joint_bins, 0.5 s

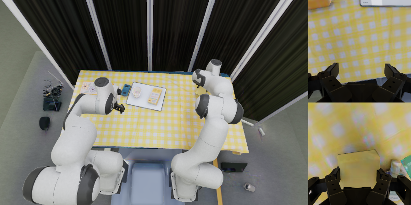R joints -16 41 5 -93 -5 134 -28, 676 -391 59, 0 0 -100, -44 -90 0, 60. L joints 2 -35 -3 -160 -2 125 -36, 334 247 238, 0 0 -100, -14 -99 0, 85. Camera -101 -32 1232, 46 2 -89, 8 -100 2

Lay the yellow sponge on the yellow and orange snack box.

140 110 132 109 126 129 139 61 128 128 128 128 128 128 128 255
